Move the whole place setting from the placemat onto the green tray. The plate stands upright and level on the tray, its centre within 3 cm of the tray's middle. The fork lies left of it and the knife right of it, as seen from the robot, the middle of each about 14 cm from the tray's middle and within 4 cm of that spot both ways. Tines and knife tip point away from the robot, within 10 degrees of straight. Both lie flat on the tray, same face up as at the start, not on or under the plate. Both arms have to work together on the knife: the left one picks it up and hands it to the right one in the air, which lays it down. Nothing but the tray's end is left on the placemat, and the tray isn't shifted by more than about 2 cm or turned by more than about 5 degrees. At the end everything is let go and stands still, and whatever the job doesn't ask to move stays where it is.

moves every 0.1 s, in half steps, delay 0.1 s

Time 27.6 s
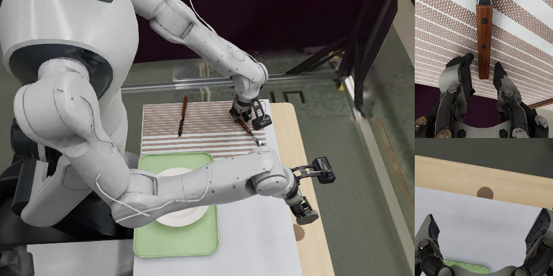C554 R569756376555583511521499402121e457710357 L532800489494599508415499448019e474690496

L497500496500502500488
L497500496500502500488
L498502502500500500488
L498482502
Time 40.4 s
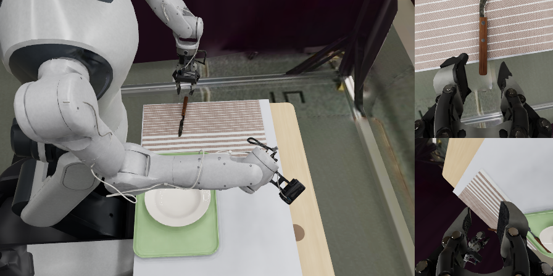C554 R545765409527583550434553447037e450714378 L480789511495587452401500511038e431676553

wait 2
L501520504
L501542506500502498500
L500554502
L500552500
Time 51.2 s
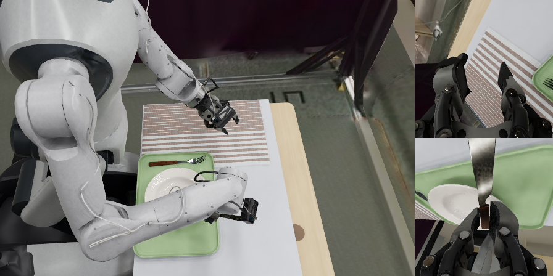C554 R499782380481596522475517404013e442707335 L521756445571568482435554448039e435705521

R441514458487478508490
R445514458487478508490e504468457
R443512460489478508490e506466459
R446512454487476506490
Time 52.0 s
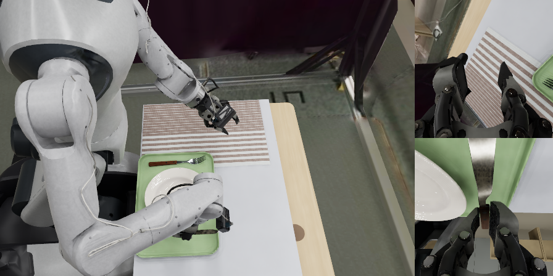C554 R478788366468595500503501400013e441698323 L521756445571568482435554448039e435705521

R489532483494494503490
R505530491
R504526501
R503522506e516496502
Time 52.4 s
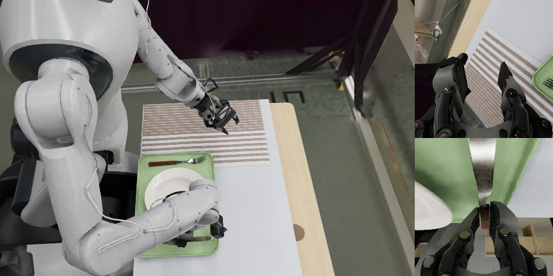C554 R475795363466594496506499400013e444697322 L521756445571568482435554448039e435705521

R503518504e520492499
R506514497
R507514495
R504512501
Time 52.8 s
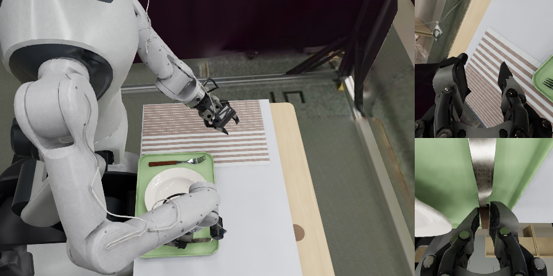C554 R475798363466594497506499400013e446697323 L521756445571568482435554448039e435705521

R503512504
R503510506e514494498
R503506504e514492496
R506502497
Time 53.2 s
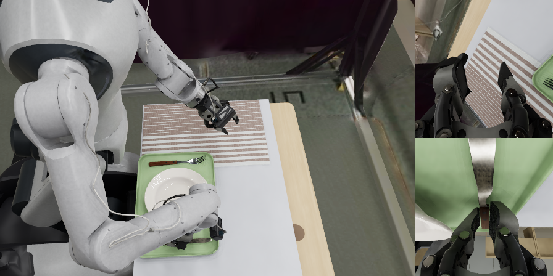C554 R474800364466594497506499400013e447698324 L521756445571568482435554448039e435705521

R508500497
R504500499
R504500499
hold
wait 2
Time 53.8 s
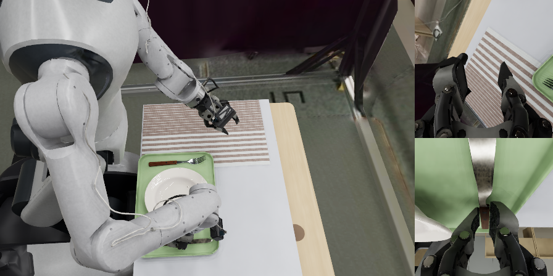C554 R475800364466594497506499400013e448697324 L521756445571568482435554448039e435705521

hold
hold
R500500500500500500514
R500500500500500500511
R500500500500500500509
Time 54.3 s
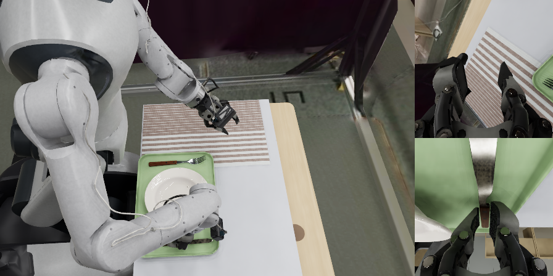C554 R475800364466594497506499400022e448697323 L521756445571568482435554448039e435705521

hold
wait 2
R500472500
R502444500
R510426500502500498527
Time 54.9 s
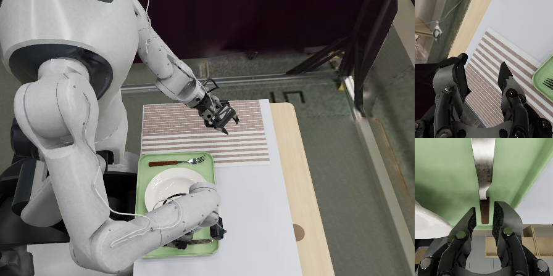C554 R474797364466594496506498400022e448696322 L521756445571568482435554448039e435705521

R520422499502500498527
R526422500500500498518e526456472
R535420501e533454475
R526450496
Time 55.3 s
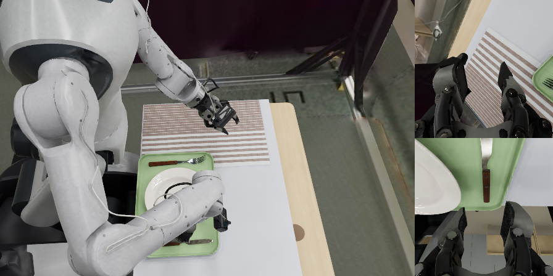C554 R478782364466594497505499400049e450689317 L521756445571568482435554448039e435705521

R514482498
hold
hold
hold
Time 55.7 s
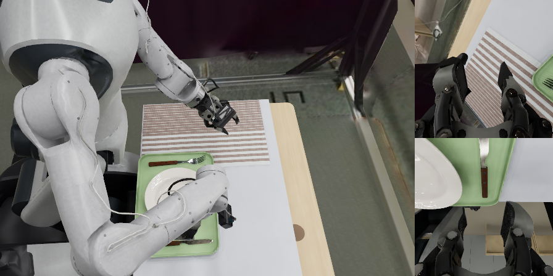C554 R480778364467594497506498400049e452686315 L521756445571568482435554448039e435705521

hold
hold
hold
hold
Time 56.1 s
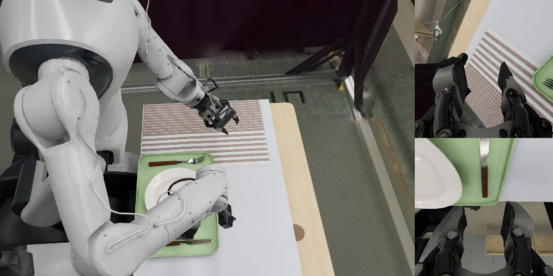C554 R480778364467594497506499400049e452686315 L521756445571568482435554448039e435705521

hold
hold
hold
hold
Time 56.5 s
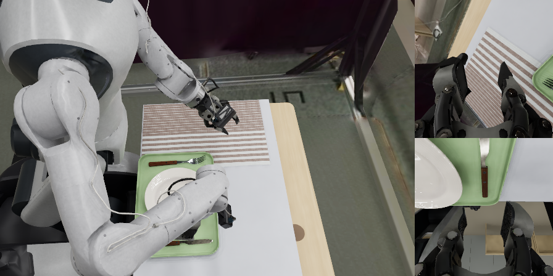C554 R480778364467594497506499400049e452686315 L521756445571568482435554448039e435705521

hold
hold
hold
hold
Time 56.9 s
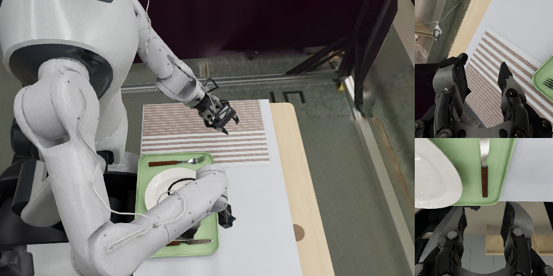C554 R480778364467594497506499400049e452686315 L521756445571568482435554448039e435705521

done
